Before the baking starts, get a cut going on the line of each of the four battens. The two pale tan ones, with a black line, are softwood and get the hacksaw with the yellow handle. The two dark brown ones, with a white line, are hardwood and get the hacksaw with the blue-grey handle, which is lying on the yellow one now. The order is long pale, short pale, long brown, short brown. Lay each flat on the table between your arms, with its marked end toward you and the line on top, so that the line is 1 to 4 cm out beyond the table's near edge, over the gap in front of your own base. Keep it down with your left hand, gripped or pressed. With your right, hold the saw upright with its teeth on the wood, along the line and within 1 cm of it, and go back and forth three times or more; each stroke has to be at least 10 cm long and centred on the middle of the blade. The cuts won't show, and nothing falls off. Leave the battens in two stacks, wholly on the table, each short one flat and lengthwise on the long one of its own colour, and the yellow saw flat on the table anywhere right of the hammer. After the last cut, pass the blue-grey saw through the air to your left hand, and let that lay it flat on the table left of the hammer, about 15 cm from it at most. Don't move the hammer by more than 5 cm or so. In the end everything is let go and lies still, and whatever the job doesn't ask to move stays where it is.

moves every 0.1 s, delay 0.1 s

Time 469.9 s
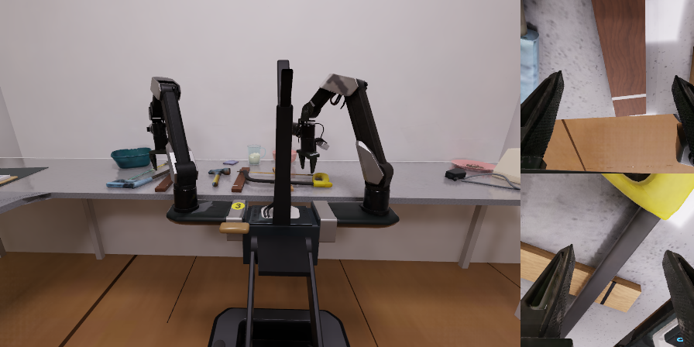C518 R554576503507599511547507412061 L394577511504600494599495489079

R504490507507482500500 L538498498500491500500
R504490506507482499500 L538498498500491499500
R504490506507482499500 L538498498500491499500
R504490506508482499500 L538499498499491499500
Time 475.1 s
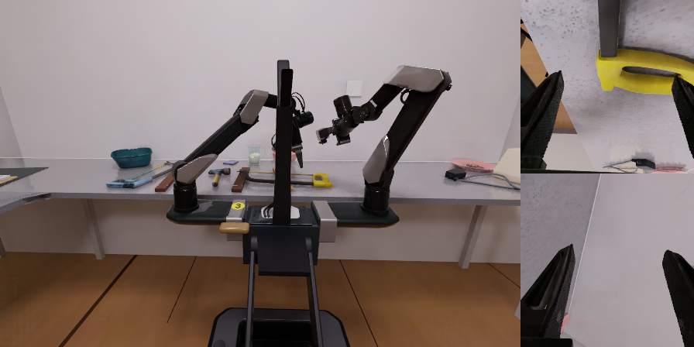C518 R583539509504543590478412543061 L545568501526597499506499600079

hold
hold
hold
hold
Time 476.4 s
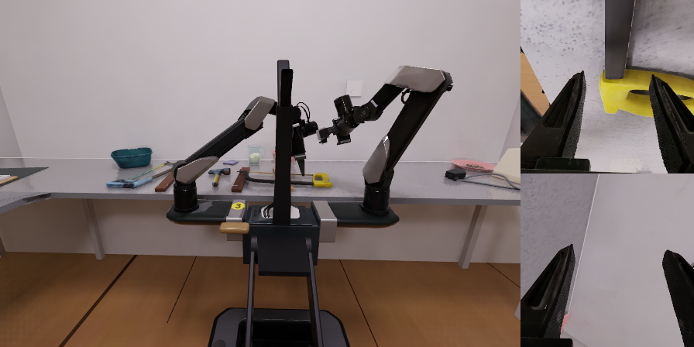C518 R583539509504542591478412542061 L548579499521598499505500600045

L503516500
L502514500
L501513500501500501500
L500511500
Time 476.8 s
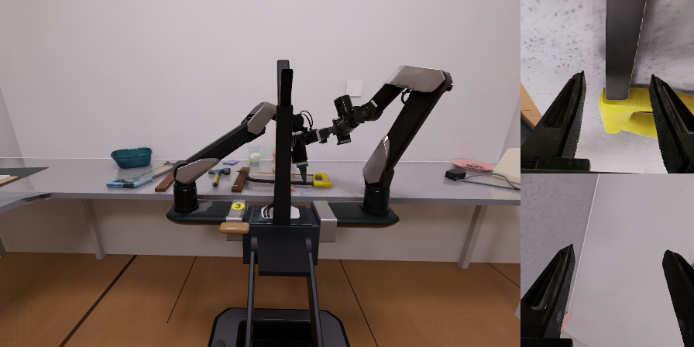C518 R583539509504542591478412542061 L549586499519598499505500600045

L501509500
L499508500
L500507500
L500508501
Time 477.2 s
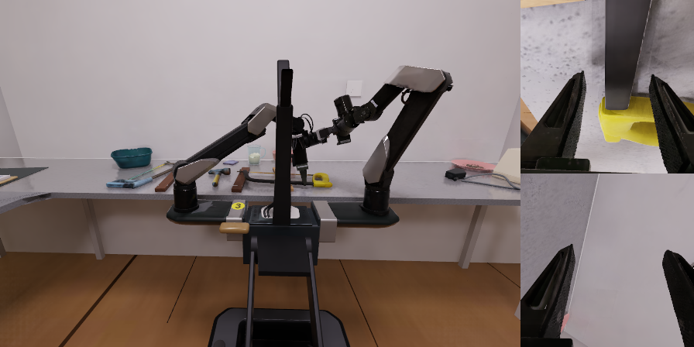C518 R583539509504542591478412542061 L550589499519598500505500600045

L500509501
L499507500
L499504500500500501460
L499501501500500501460
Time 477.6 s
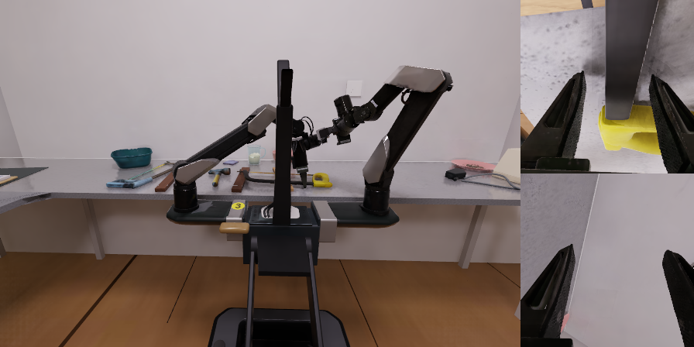C518 R583539509504542591478412542061 L550591498519598499505500600031

L500501501500500501470
L500501500500500500480
L500501500500500500480
L500500500500500500480
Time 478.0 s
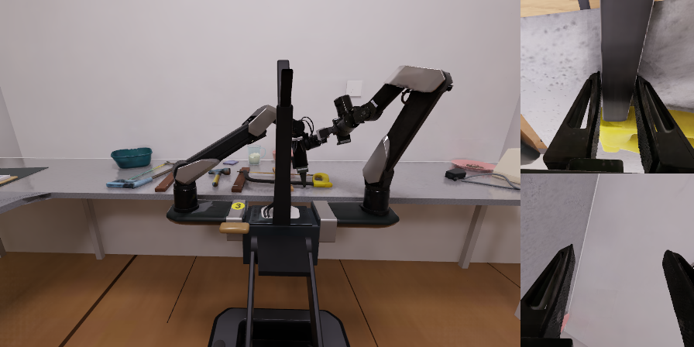C518 R583539509504542591478412542061 L550592499518598500505499600022

hold
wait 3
R496498500500498499500 L500495500
R492496500501497499500 L500489500
R483491498502495499500 L498478501
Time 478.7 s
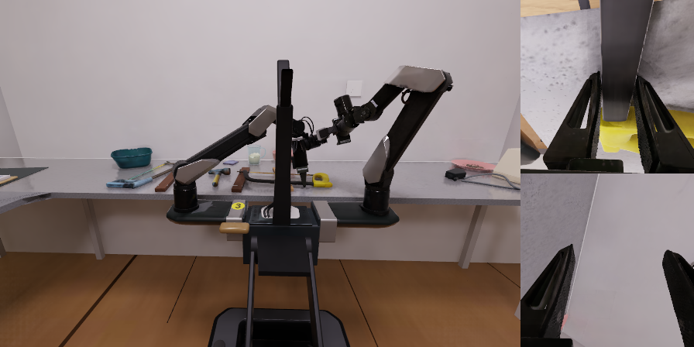C518 R583539509503542591477412541061 L550591499518598500505500600022

R475487497503493499500 L496470502
R468484495504491499500 L494464508501499495490
R465484493504490499500 L494462513501498492490
R463484491504490499500 L485461516501498491490
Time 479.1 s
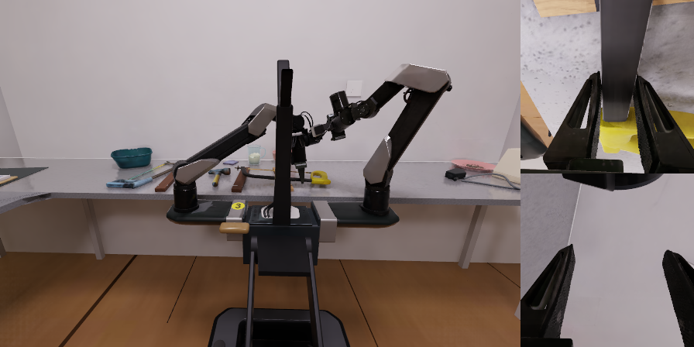C518 R574533508496537593474410534061 L547586498516599496505503600022

R463484489504490499500 L480463519501498491490
R463489490503489499500 L476463519501498491490
R463493492503490500500 L476463520501497490490
R462500496503492500500 L476463519501497490490
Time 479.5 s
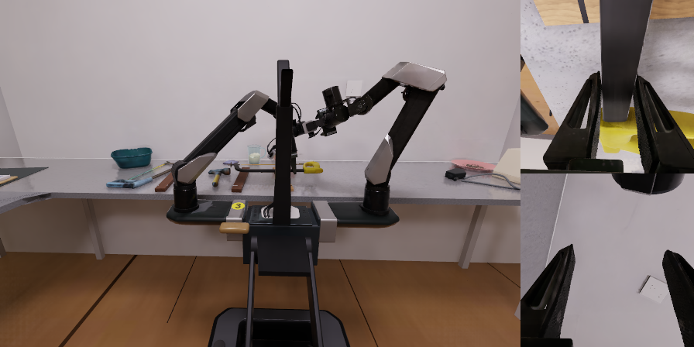C518 R561527504485531594469408526061 L538577503524597495503505600022

R460506499503492499500 L476463519501497490490
R460512500503492498500 L476464518501497490490
R461516500502492498500 L475465518502497490490
R462519499502491499500 L474465517502498490490
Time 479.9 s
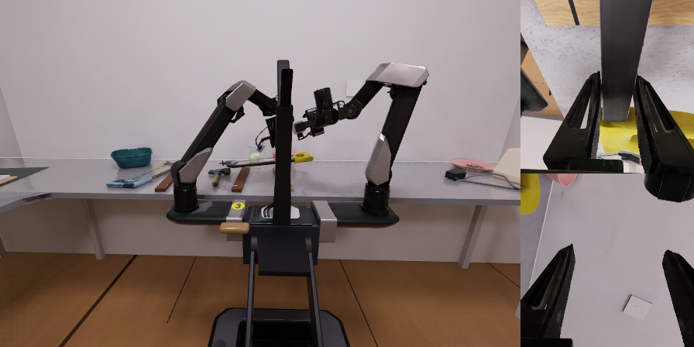C518 R546528504474525593468406516061 L527566509534594493500507600022

R462520498503492499500 L474465516501498490490
R469520503502494498500 L475466515501497490490
R475519507501495497500 L477469513502497491490
R484514508501497498500 L483474510502498492490
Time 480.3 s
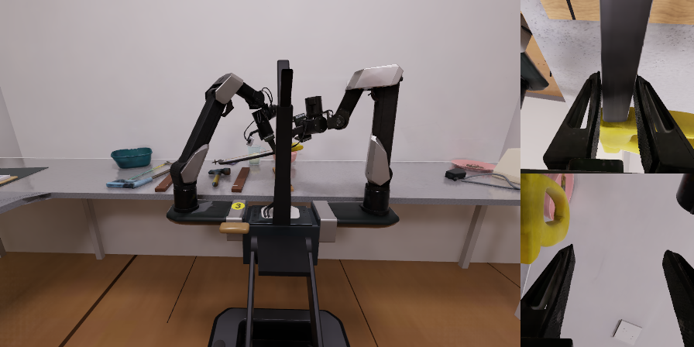C518 R534532504466521592468406509061 L518559513542591492498510600021

R491510511 L486477509502499493490
R494508512 L488479508502499494490
R496506513 L490480507503499495490
R497504511 L492481506503499495490
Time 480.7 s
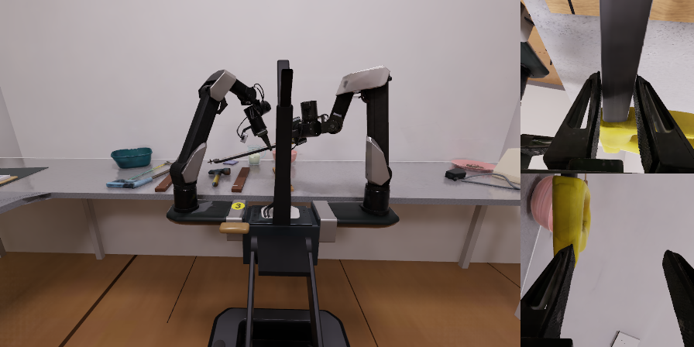C518 R531535507464521591467406508061 L512554516546588492496511599021

R498503509 L494483505503500495490
R498502506 L496486504503500496490
R498502506 L497486504503500496490
R498502507 L497485503503500496490
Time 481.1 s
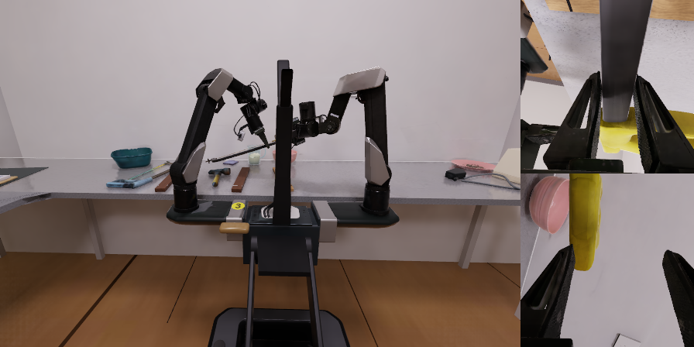C518 R530536510464521591467406508061 L510552517548587492496511599021

R499502508 L495484504503500496490
R499502508 L495483504503500495490
R499502505 L497485504503500496490
R500501503 L500487503503500497490
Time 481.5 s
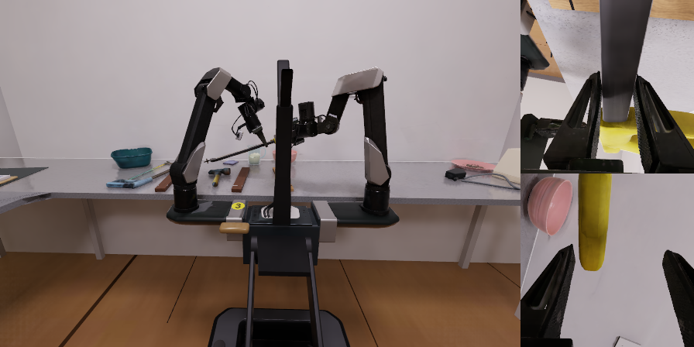C518 R530536512464521591466406508061 L508551517550586492496512599021

L501489502503500497490
L502489503504500497490
L502490503504500497490
L502489503504500497490
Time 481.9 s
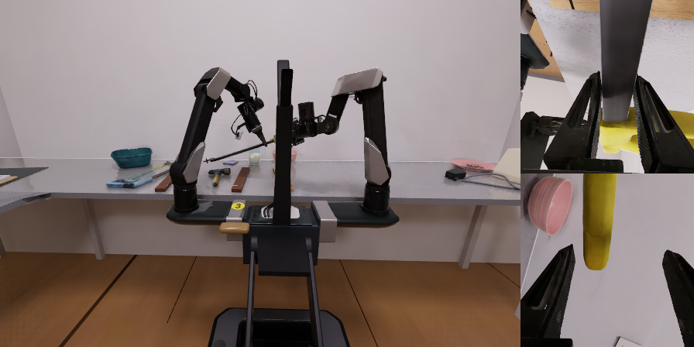C518 R530536512464521591466406508061 L508550517550586492495512599021

L501491502503500498490
L501495501
L501498501
hold
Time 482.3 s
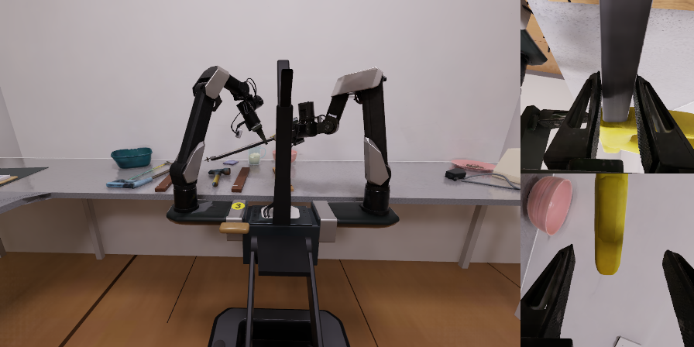C518 R530536513464521591467406508061 L508548518552585494496510599021

hold
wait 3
R498503507
R496506515500499500500
R494509525
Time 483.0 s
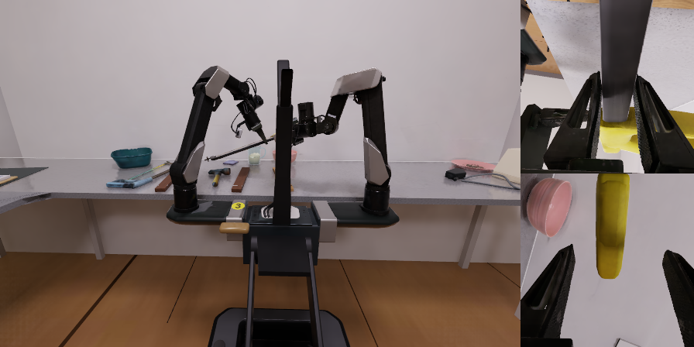C518 R529536514463521591467406508061 L508548518552585494495509599021

R493511530499500500500
R495509523
R496508519
R495506517
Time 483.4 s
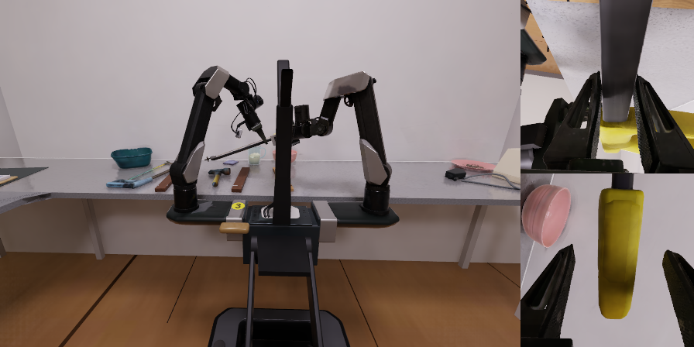C518 R526539523462521590467406508061 L508548518552585494495509599021

R495505517
R496505514
R497504510
R497504508
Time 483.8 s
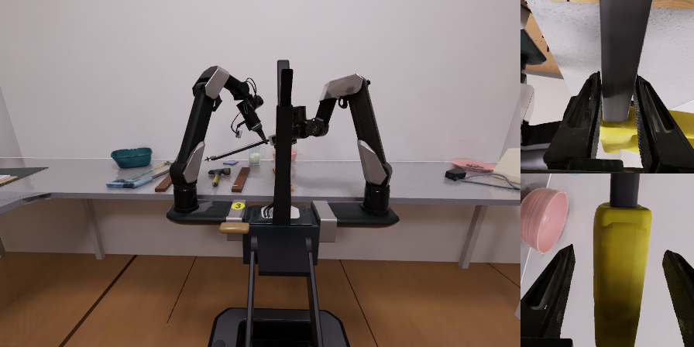C518 R524540529462521590468406508061 L508548518552585494495509599021

R497503507
R497504507
R497503507
R498503507
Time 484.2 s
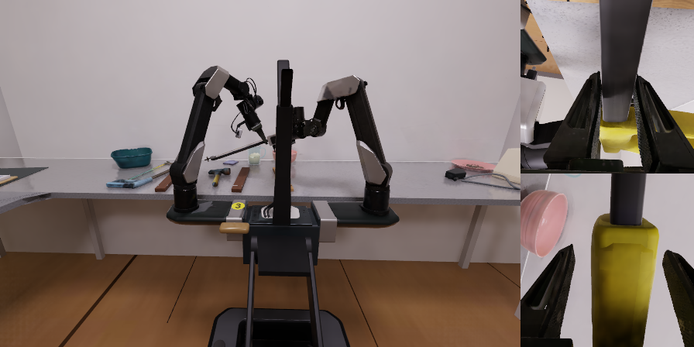C518 R523541531463521590468406508061 L508548518552585494495509599021

R498502505
R500502503500500500460
R500502501500500500460
R500502501500500499460 L500500498
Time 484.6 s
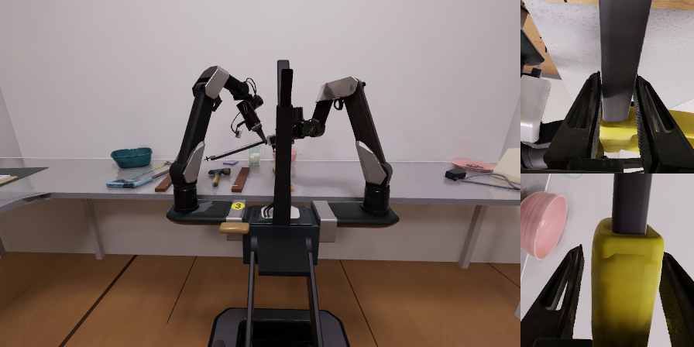C518 R522541533462521590467406508039 L508548519552585495495509599021

R500502500499500499471 L501499498
R500500500500500500476 L501500498
R500500500500500500476 L501500498
R500500500500500500476 L501500498
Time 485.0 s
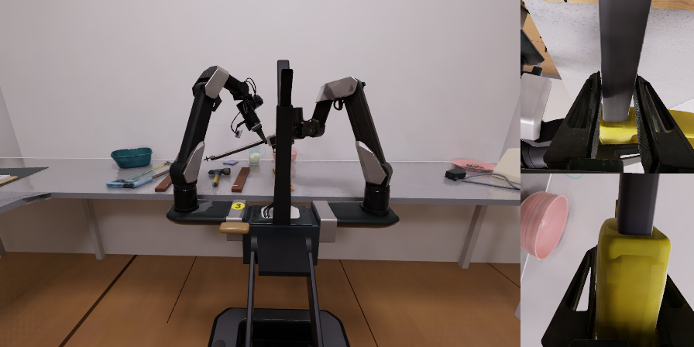C518 R522542533462521590467406508025 L508548519552585495495509599021

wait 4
L501500499499501499519
L501500499499501499519
L500501500499499500516
R500489502502501504490 L494507505500497504500
R499484502503501505490 L495507504499498503500
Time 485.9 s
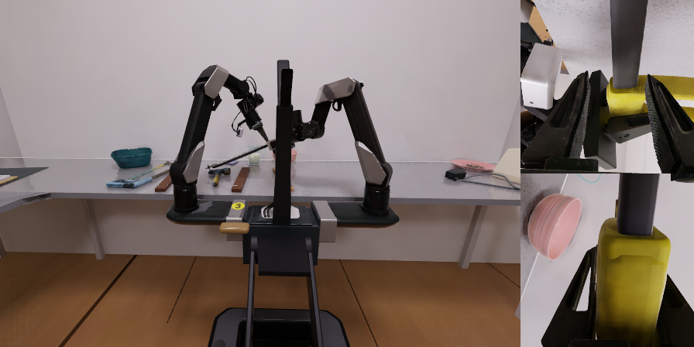C518 R522546532463526589462408511025 L509546517554584494498508600039

R499487501503500504490 L497505503
R500493500 L498503502
R500498500 L495497501
L492490501
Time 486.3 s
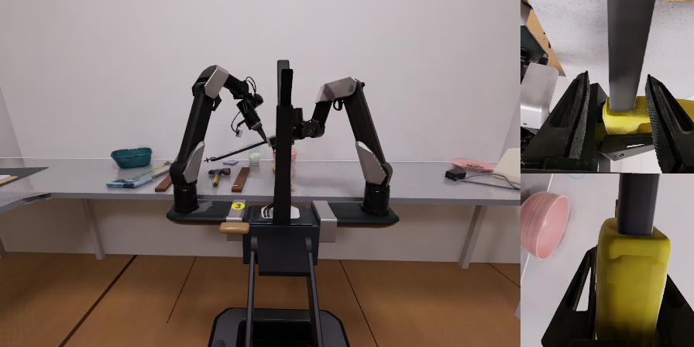C518 R522543533463522590466406508025 L508546518553585494496509600039

R503502495496501500490 L488481503
R506503491493502500490 L486475503501501500500
R510502482489503501490 L490480503503505500531
R512501475486503503490 L496487503505508501531
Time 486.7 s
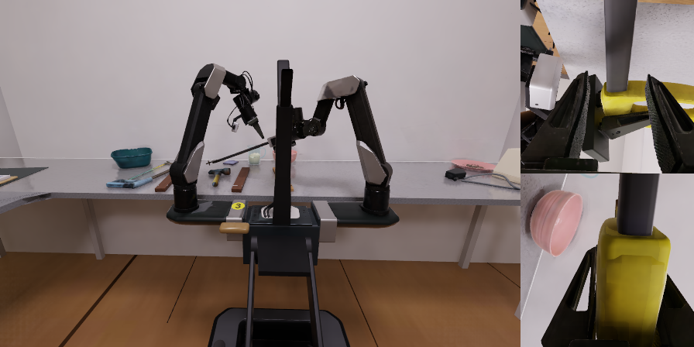C518 R525545530466531589467408519025 L503539518552585494499508600052

R514501469484504503490 L504499502506512502519
R517500468483505503490 L509509502506516503500
R516500467482504503490 L513515501506518504500
R516499467482504504490 L514516501507519504500
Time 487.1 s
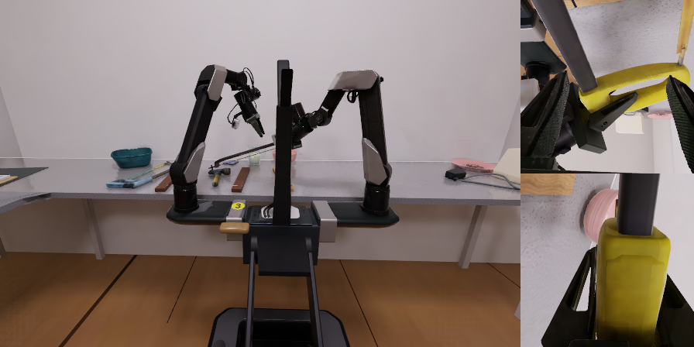C518 R531548520471549582471414542025 L504540519548587492516500599071

R516499468482505504490 L515516500507519504500
R516501468482505503490 L515516500507519504500
R516502468482504503490 L515516500507519504500
R516503468481503503490 L514515500507519504500
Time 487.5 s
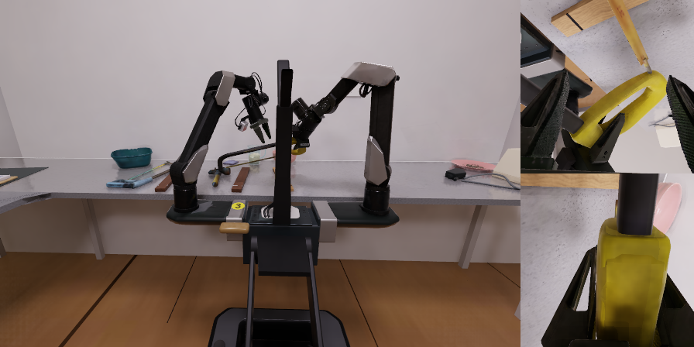C518 R539550505474570566482429568025 L510547520539591490545490589071

R517504468481503503490 L514516500507519504500
R518504469482503504490 L515517499507518504500
R518505469481502504490 L515518498507518504500
R519505469481502504490 L514519497507519504500
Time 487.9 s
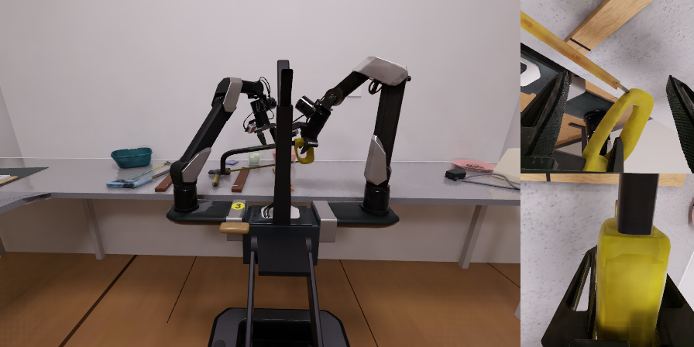C518 R544552494472583549488447584025 L514552520532594491564485575071

R520506469481503504490 L514519497507519504500
R520507469481503504490 L514520496507519503500
R521508469480503504490 L515520496507519503500
R521508470481503503490 L513519496507518504500
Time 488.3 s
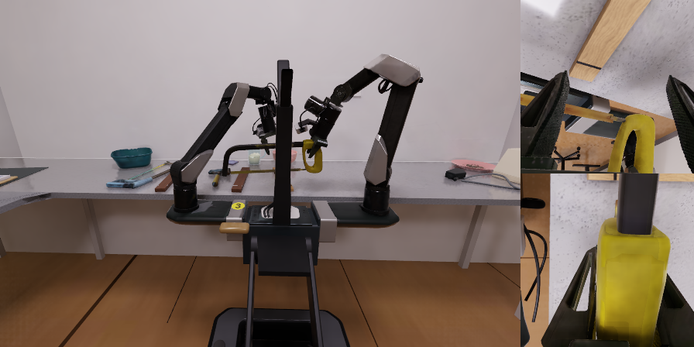C518 R551554482467591526495470595025 L519559520525597493583482554071

R514505481488502501490 L509514497504511503500
R512505483489502501490 L509512497504510502500
R511506482488502502490 L509512498505513502500
R513507481488501501490 L510512497505512502500
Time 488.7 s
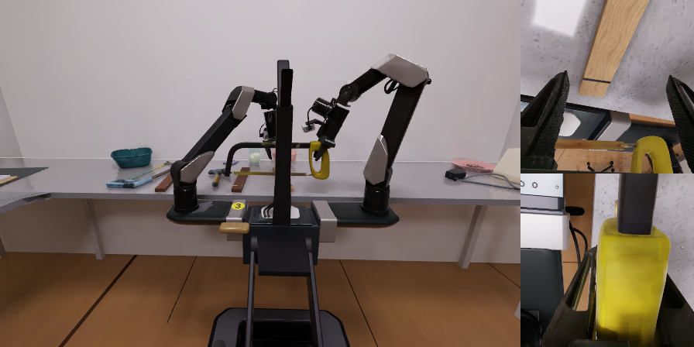C518 R556555473462592509499490599025 L523565519520598497592482534071

R511506486491501500490 L509513496504511503500
R507504490494500500490 L508511497503510502500
R506504492495500499490 L507509498503508501500
R505504491495500499490 L506508499503507501500
